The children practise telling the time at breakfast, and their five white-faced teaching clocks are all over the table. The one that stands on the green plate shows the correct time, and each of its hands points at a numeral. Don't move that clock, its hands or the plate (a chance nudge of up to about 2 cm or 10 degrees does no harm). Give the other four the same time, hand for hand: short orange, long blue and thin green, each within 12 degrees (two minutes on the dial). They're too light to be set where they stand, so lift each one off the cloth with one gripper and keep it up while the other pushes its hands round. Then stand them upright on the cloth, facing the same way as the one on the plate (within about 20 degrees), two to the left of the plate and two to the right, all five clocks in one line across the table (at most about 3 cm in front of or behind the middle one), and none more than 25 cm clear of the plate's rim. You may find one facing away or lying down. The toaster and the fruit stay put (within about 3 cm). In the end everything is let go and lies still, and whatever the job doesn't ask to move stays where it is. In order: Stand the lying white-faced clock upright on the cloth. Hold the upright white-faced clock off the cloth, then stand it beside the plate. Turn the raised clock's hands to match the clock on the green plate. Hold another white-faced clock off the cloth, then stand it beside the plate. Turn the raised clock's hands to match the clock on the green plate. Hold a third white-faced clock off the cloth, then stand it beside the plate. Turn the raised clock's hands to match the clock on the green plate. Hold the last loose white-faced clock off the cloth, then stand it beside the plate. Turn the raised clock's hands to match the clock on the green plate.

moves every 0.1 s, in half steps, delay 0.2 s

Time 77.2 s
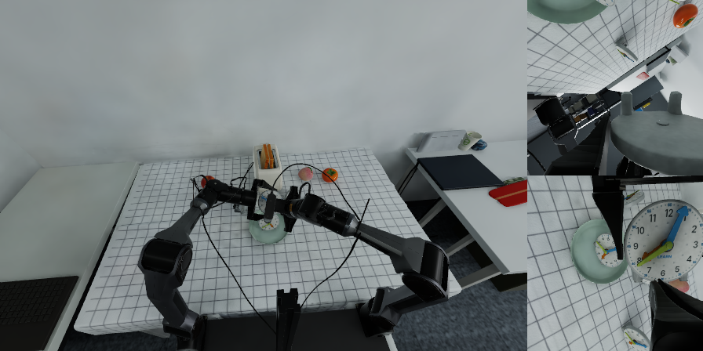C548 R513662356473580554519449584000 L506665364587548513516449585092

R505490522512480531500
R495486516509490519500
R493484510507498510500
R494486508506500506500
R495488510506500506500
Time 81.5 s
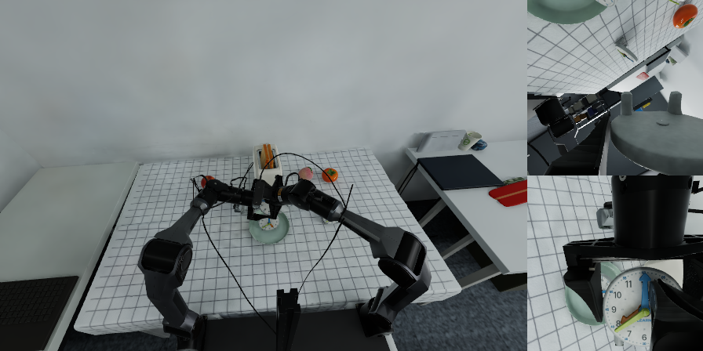C548 R496657364457575550519453586000 L506665364587548513516449585092

R511486491
R506494494
R505510478502500500500
R508524460506500500500
R506534456503510486500
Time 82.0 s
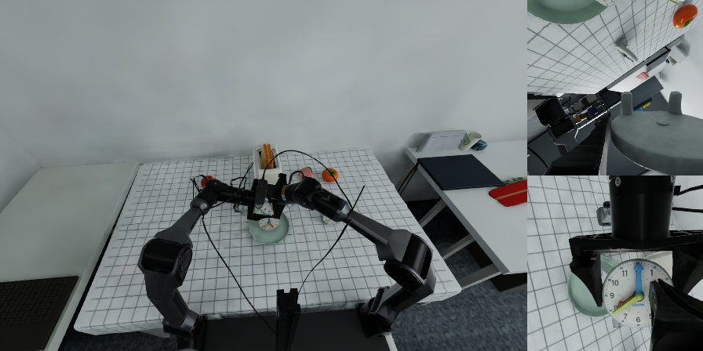C548 R499654362458576550519453586000 L506665364587548513516449585092

R504534462500520470500
R503526482497520474500
R506526498497514482500
R501530514499508490500
R495534524500504494500
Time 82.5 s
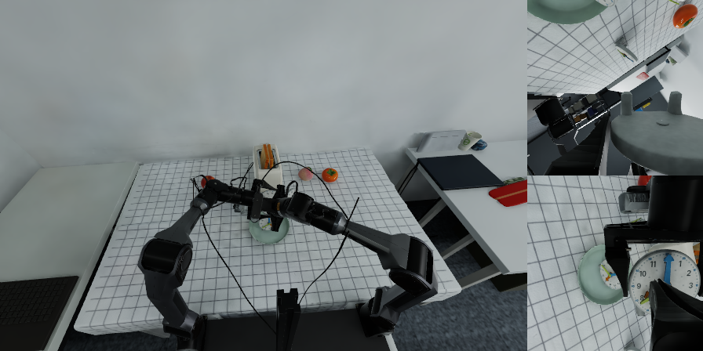C548 R499659354469579553518450585000 L506665364587548513516449585092

R495530522
R497522516
R499516510
R499514510
R506516506500506494500
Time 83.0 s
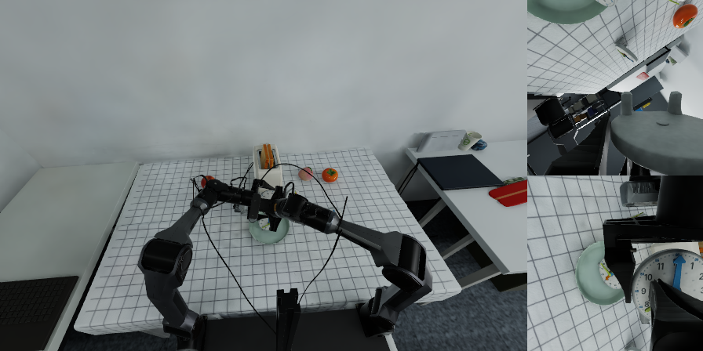C548 R499663356472579554518450584000 L506665364587548513516449585092

R514520501499508490500
R520520499498506492500
R524520497498504492500
R528516498498504494500
R528508502
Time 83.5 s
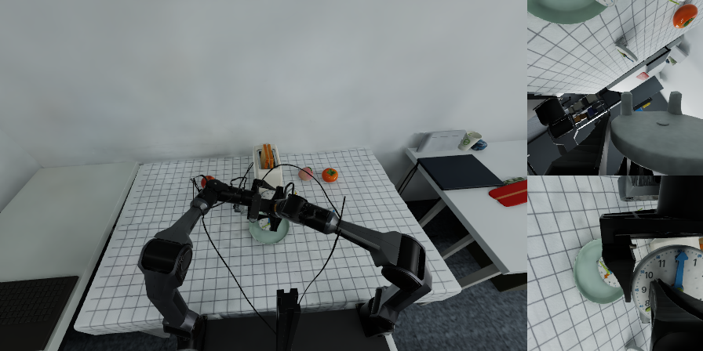C548 R500664357474580554519449584000 L506665364587548513516449585092

R528504508
R525500511
R521498513
R519498513
R517496513
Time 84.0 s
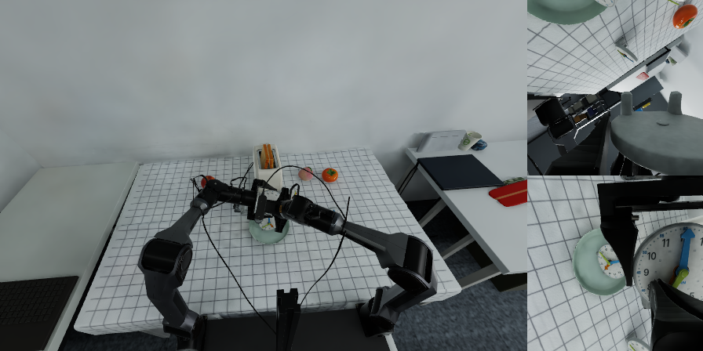C548 R505666357476580554520449584000 L506665364587548513516449585092

R517494515
R511494513
R507492510
R504492508
R502494506
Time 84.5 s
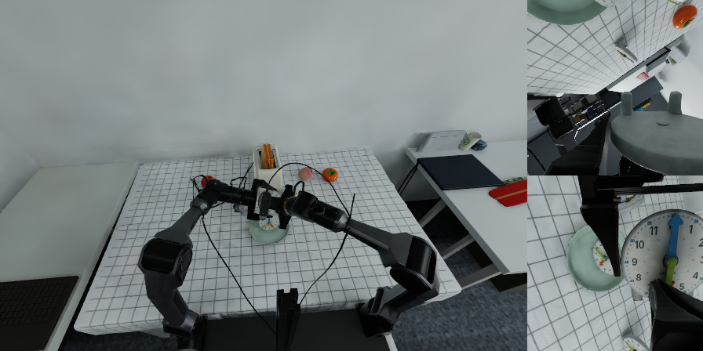C548 R508665360476581554520450584000 L506665364587548513515449585092

R502496504
R500496502
R502496502
R502498502
R502500502
hold
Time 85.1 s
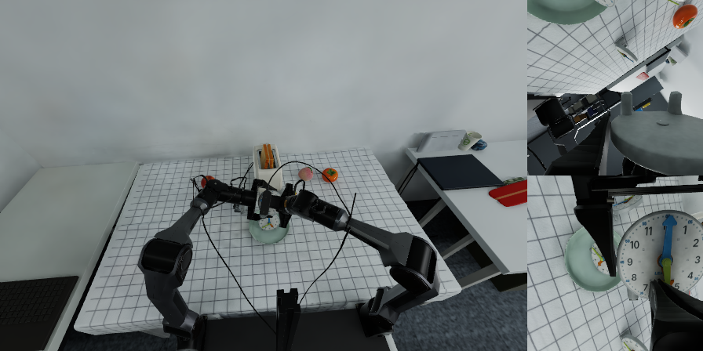C548 R508664360476580554520449584000 L506665364587548513516449585092

hold
hold
hold
hold
hold
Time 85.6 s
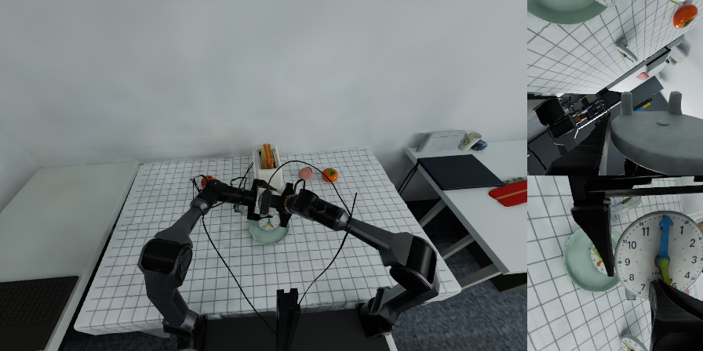C548 R508664360476580555520449584000 L506665364587548513516449585092

hold
R500500506
R501498512
R501500510
R500502506
R503486488
R508470472
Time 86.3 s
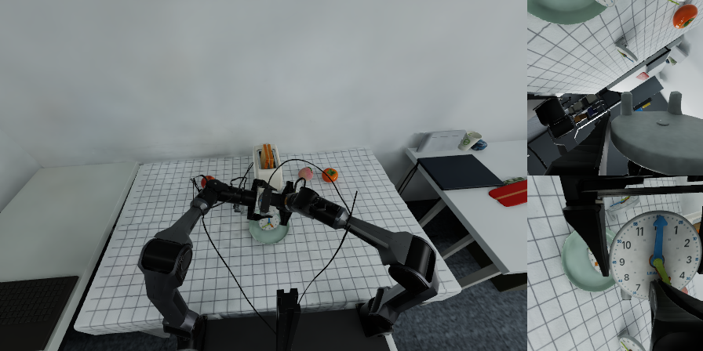C548 R509663362476580555520449584000 L506665364587548513516449585092

R506470470
R504472472
R501480482
R501486490
R499478514
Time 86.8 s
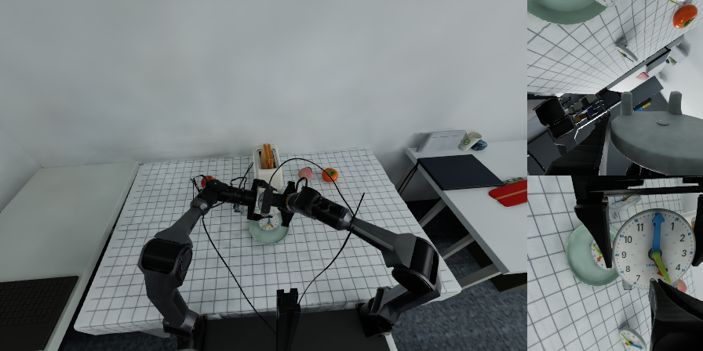C548 R510660359477581554519450584000 L506665364587548513516449585092

R498468534
R496466542
R498476542
R498494528
R497506516
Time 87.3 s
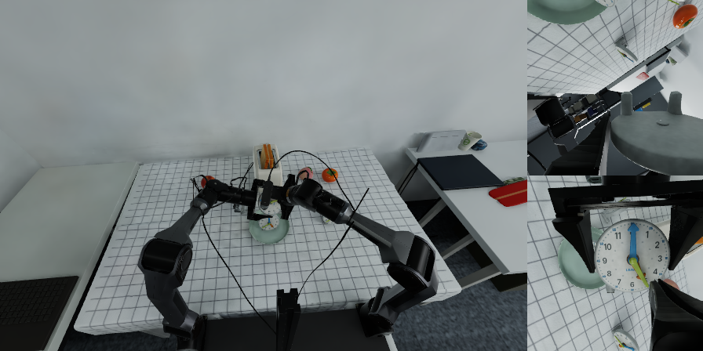C548 R509655363476580555520449584000 L506665364587548513516449585092

R495518512
R493524516
R493520514
R491514510
R504516496
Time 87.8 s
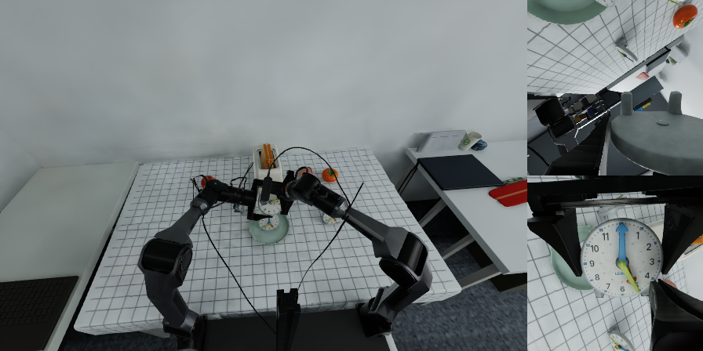C548 R509656367477581554520450584000 L506665364587548513516449585092

R515518487
R519522477
R516516471
R508514466504500504500
R500516466506500504500
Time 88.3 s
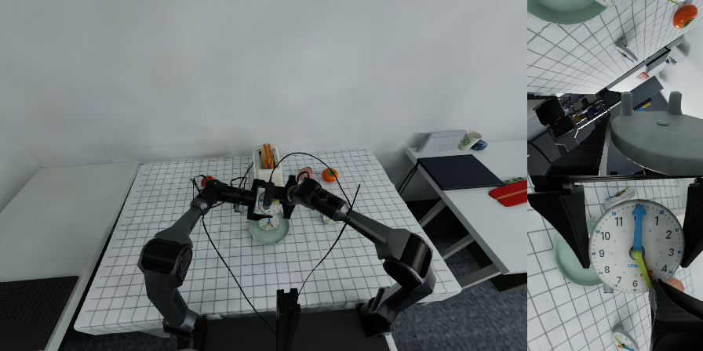C548 R512661365478582553519451585000 L506665364587548513516449585092

R484514465506498504500
R474512466504498504500
R471504476504500504500
R475498485504500504500
R484498493
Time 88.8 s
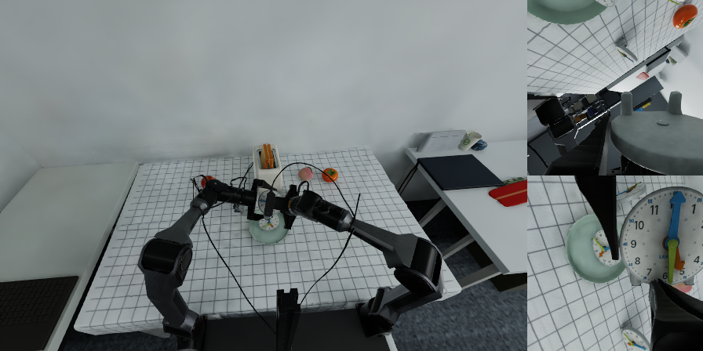C548 R512665359478582553519450585000 L506665364587548513516449585092

R490500497
R492500500
R492500500
R492500500
R494500500
